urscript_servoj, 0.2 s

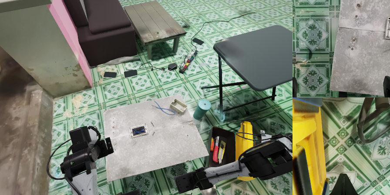R joints -84 119 83 -43 8 -51, 23 -635 14, -11 -21 -97, -55 -80 23, 0. L joints 7 71 77 -77 1 2, 251 234 222, 34 2 -94, 8 -100 0, 98. Camera 77 51 893, 49 -13 -86, -26 -96 0
servoj([-1.4641, 2.0795, 1.4565, -0.7503, 0.1371, -0.8830]) # right
rq_move(255) # right
servoj([0.1290, 1.2371, 1.3487, -1.3364, 0.0206, 0.0431]) # left
rq_move(1) # left

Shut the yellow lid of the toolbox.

servoj([-1.4643, 2.0783, 1.4504, -0.7510, 0.1356, -0.8832]) # right
rq_move(0) # left
